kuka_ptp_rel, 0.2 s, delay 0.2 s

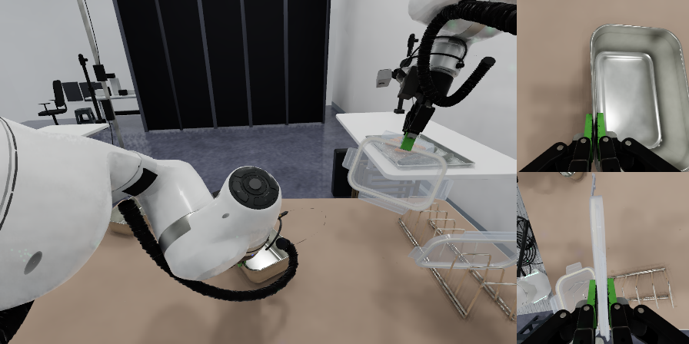R joints 21 15 -29 -81 25 77 -77, 560 -365 285, -25 33 -91, 90 -26 -34, 13. L joints -127 31 80 -134 3 151 -87, 439 39 51, 49 15 -86, 53 -84 15, 7. Camera -35 -45 502, 91 6 -42, 4 -100 -6

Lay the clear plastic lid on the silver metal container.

R: PTP_REL {A1 -2.84, A2 6.19, A3 1.92, A4 5.47, A5 6.63, A6 -5.39, A7 5.82}
R: GRIP(0.0)
L: GRIP(0.0)
